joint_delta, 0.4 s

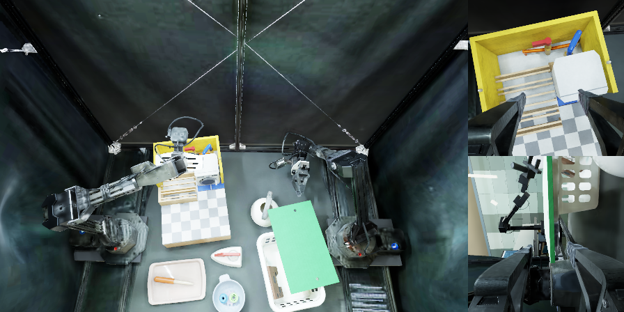R joints -65 40 8 41 123 -65, 175 -257 124, -99 13 -3, 3 1 -100, 38. L joints 21 -10 3 32 84 -69, 224 190 313, 57 -1 -82, -2 -100 0, 59. Camera -218 11 1244, 44 0 -90, 2 -100 0

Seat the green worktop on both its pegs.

R500512503502501499499 L500500500500500500501
